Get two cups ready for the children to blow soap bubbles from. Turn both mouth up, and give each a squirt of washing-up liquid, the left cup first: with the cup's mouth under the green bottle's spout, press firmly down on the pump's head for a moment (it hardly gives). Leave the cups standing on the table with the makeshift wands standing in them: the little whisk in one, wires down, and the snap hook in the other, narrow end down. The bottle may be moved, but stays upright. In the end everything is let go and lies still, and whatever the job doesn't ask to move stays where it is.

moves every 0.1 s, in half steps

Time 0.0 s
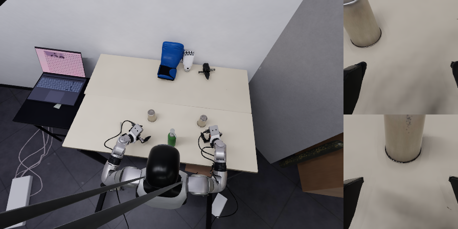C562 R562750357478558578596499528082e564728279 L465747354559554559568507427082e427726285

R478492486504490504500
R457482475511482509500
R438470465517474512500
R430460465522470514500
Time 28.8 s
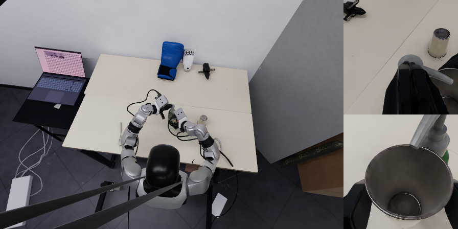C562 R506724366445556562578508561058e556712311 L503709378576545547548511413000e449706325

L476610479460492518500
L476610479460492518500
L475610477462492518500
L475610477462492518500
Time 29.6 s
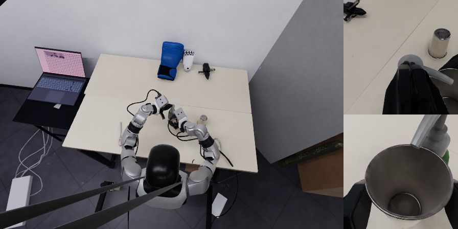C562 R506724366445556562578508561058e556712311 L503709378576544548548512413000e449706325

L475610477460492518500
L475610477460492518500
L475610477460492518500
L475610477460492518500
L482580482469494513500
L489550487481496510500
L489546487483498508500
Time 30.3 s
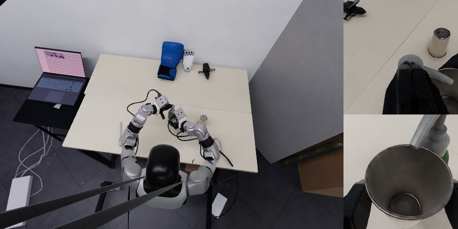C562 R506724366445556562578508561058e556712311 L503709378575545548548511413000e450706325

L495522492490500503500
L500492500500502500500
L502490500502500500500
L500482500
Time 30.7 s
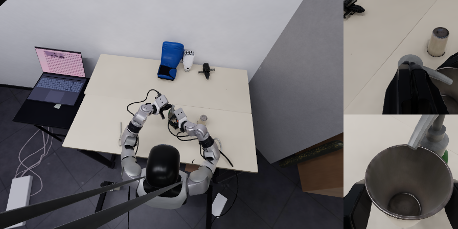C562 R506724366445556562578508561058e556712311 L503709378575546547548510413000e450705325

L502470500
L496466496
L487470493
R506506485 L472482483
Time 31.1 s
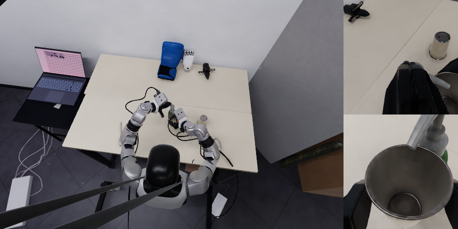C562 R506725366445556562578508561058e556712310 L501704378574546549549512414000e449702326

R513510468 L465486472
R533526472504504502490 L463496470500504498500
R547538485508504503490 L465506470500504496500
R548536499510506503490 L473508475
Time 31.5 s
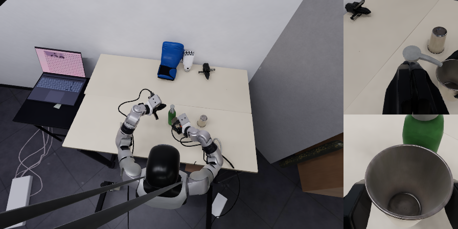C562 R512732361447556563580508560058e561717304 L494703374575545549549512414000e444704323

R548532515514506500490 L486506483
R549536525514504502490 L495508490502504498500
R558542530514506500490 L497512494502502498500
R543530524510504501490 L499510494
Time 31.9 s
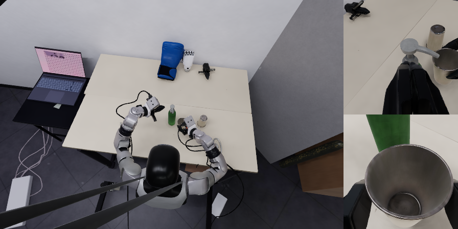C562 R521738365448551569582506558058e565719297 L493704373576543548548512413000e441706322

R534526520510504499490 L497506494502504498500
R532528517510502501490 L495506492
R536534516510504499490 L493506493502504498500
R532528515510502499490 L495504492502504500500
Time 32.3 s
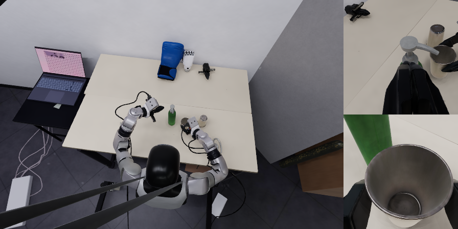C562 R526744368449547572582503557058e566720294 L492705372577542548547513413000e440707321

R525522511508502499490 L495504492
R515514506 L497504494
R508514501 L497506494500504500500
R504516500 L497504494
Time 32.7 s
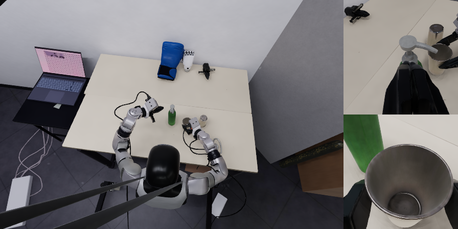C562 R528746369449545573583501556058e566721293 L491705372577542548546515413000e439707320

R504520500 L497504494
R504520500 L497506494
R506520497 L497506494500502498500
R506518497 L497506494
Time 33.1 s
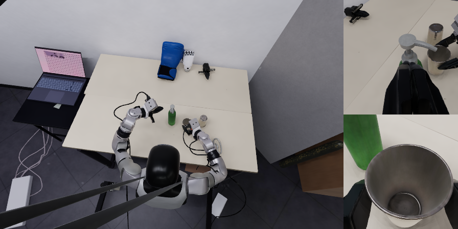C562 R528749370449545574583501556058e565722293 L491705371578541548546515412000e439707320

R504512498 L497504494
R504510496 L498502496
R504510496 L500504496
R504510496 L500504496
R504510496 L500504496
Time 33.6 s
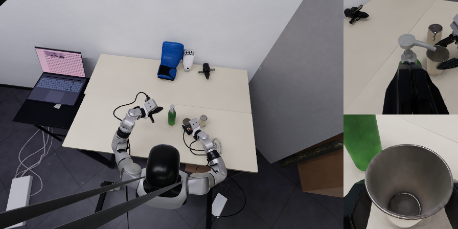C562 R528749370449544574582501557058e565723292 L491705371578541547545515412000e439708319

R503510494 L500504496
R504510496
R502510496
R502510496
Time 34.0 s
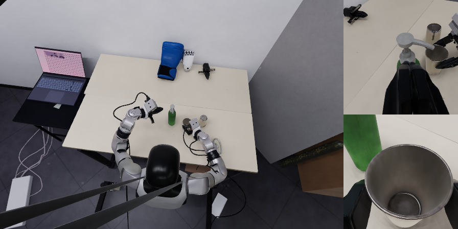C562 R528749370449543574583501556058e565723292 L491705371578541547545514412000e438708319

R502508496
R502508496
R502508496
R502508496498500500524
R502506496498500500524
R500502498500500500519
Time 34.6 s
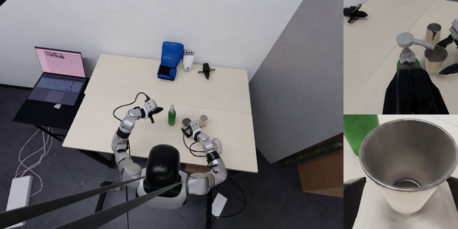C562 R529753368450548572583503556078e565723292 L491705370578541547545514412000e438708319

R495478511508500503500
R497478510508500501500
R497484508506500501500
R498488504
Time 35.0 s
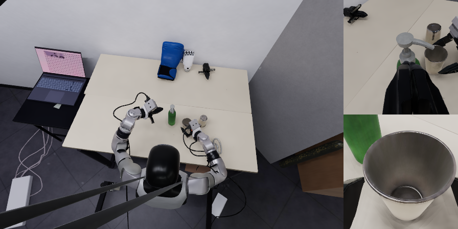C562 R529751369449545573583502556080e565723292 L491705370578541547545514412000e438708319

R500494504
hold
R514488480
R530478459
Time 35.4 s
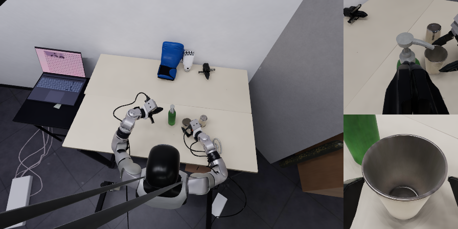C562 R531749367450545574583500556080e567721291 L491705370578541547545514412000e438708319

R551452454494494499500
R564430463488488499500
R571442490481490496500
R568464511479496494500
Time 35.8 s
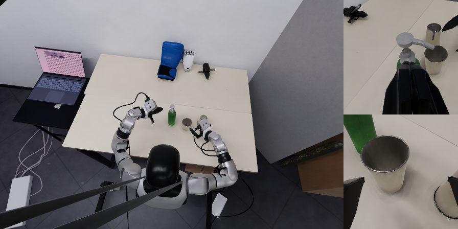C562 R542738364448551569580500560080e574712287 L491705370578541547545514412000e438708319

R571486520479504492500
R555506510481506492500
R551516507483508492500
R547516509485508492500
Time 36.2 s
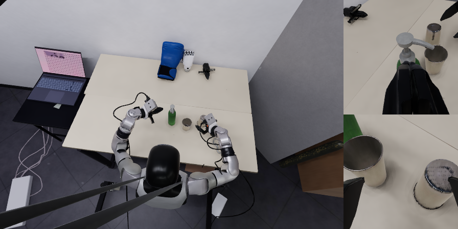C562 R550736367451558565581502559080e574707292 L491705370578541547545514412000e438708319

R549514511487508491500
R545516509489508493500
R537516506489508493500
R529512505491506495500
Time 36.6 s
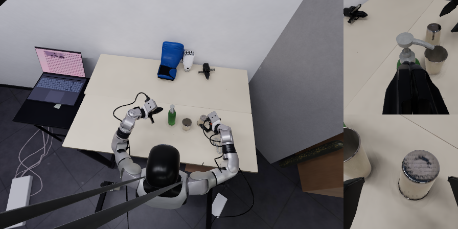C562 R556737369456563564583502556080e573705295 L491705370578541547545514412000e438708319

R525510503493506495500
R524510501494506497500
R523508504494504497500
R523508504494504497500
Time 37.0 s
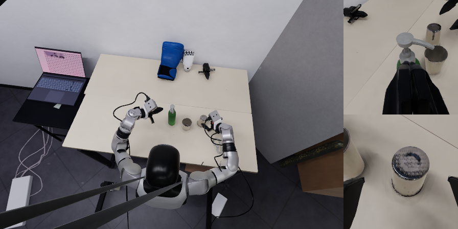C562 R559737370458565563584501555080e573704296 L491705370578541547545514412000e438708319

R518508502494504497500
R512508499
R508506497
R508506497
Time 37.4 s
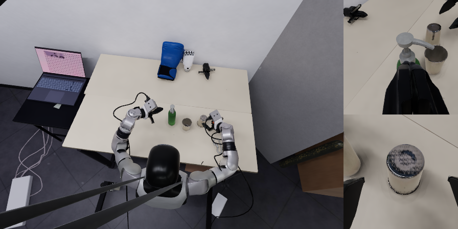C562 R560738370459566563584501554080e572704297 L491705370578541547545514412000e438708319

R508506497
R508506497
R504504500
R504502500
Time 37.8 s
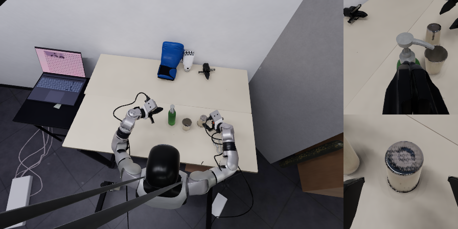C562 R561738370460567562585501553080e572704297 L491705370578541547545514412000e438708319

hold
hold
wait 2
R492516515
R483528526
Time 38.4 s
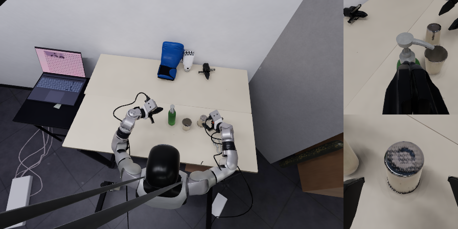C562 R560740371459567562584502554080e571705298 L491705370578541547545514412000e438708319

R481534528
R494524517
R496520515
R494518515
